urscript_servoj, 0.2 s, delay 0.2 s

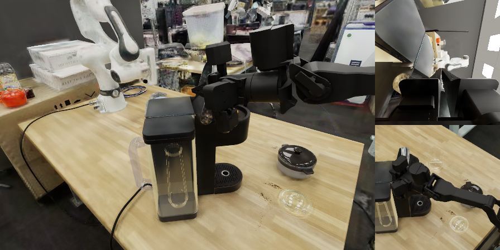R joints 29 130 123 -6 14 -84, 605 290 366, 94 26 -21, 22 0 98, 0. Camera 255 582 536, 69 -51 -50, -62 -79 -5
servoj([0.5081, 2.2767, 2.1517, -0.0987, 0.2379, -1.4640])
rq_move(255)

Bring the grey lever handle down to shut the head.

servoj([0.4775, 2.1863, 2.0391, -0.1077, 0.2109, -1.4299])
